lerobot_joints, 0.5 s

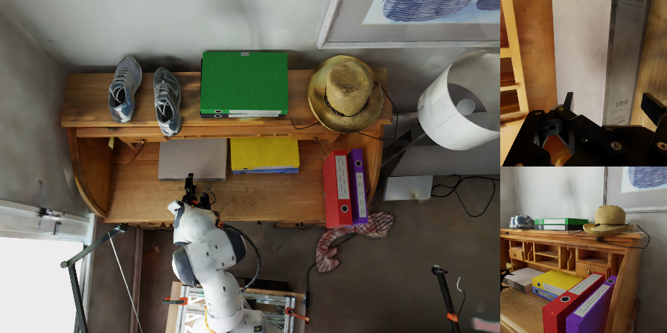R joints 12 35 18 -131 -149 126 69, 564 266 228, 89 8 -45, -45 -5 -89, 88. Camera 261 -41 1794, 24 3 -97, 10 -99 0
{"j1.pos": 12.2, "j2.pos": 34.9, "j3.pos": 18.3, "j4.pos": -130.8, "j5.pos": -149.4, "j6.pos": 125.8, "j7.pos": 69.4, "grip.pos": 99}

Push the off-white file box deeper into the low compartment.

{"j1.pos": 12.1, "j2.pos": 37.4, "j3.pos": 16.2, "j4.pos": -123.6, "j5.pos": -153.2, "j6.pos": 128.1, "j7.pos": 69.4, "grip.pos": 100}
